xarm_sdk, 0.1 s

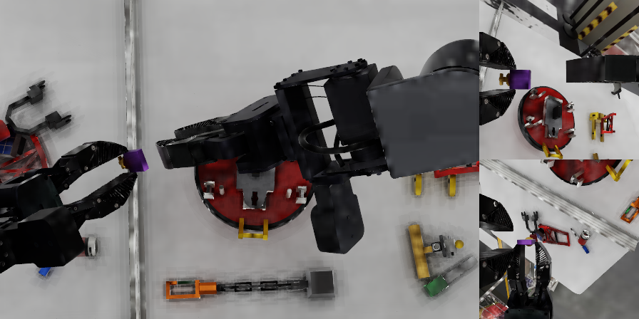R 439 60 251, 15 73 -67, -51 63 58, 23. L 435 135 194, 51 -64 -57, -84 -26 -47, 25. Camera 203 11 1071, 25 -2 -97, -8 -100 0
right.set_servo_cartesian([438.8, 60.2, 250.6, 139.0, 27.9, -163.0])
right.set_gripper_position(195)
left.set_servo_cartesian([434.9, 135.3, 193.8, -140.7, -42.0, -101.9])
left.set_gripper_position(217)

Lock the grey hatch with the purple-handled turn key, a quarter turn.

right.set_servo_cartesian([434.2, 75.0, 234.8, 139.1, 28.0, -163.0])
right.set_gripper_position(193)
left.set_servo_cartesian([434.9, 135.2, 193.8, -140.6, -42.1, -102.0])
left.set_gripper_position(0)
